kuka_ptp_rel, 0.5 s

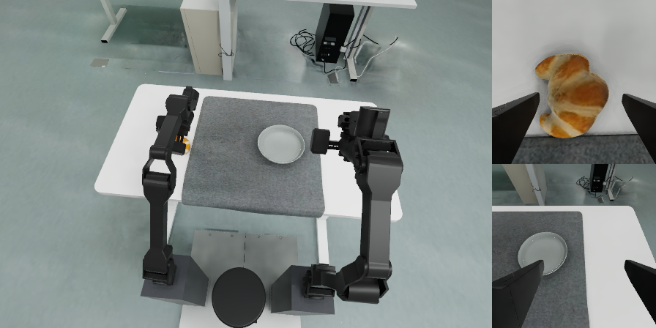R joints 0 79 105 -66 1 0, 347 -252 290, 77 -1 -64, -1 -100 0, 85. L joints -3 132 130 -81 -22 -95, 476 288 44, 14 37 -92, 99 2 16, 86. Camera -103 -13 857, 51 2 -86, 8 -100 2

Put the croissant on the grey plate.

L: PTP_REL {A1 0.40, A2 0.77, A3 -1.05, A4 0.93, A5 0.01, A6 0.91}
L: GRIP(86.0)
